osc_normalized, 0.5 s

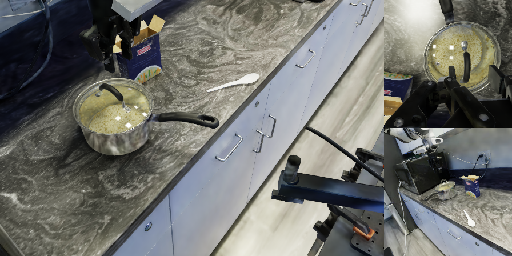R 681 222 228, 0 3 -100, -1 100 3, 47. Camera 226 634 699, 38 -55 -75, -83 -56 0

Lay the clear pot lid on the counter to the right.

[0.050, 0.025, -0.007, -0.014, -0.007, 0.000, -0.09]
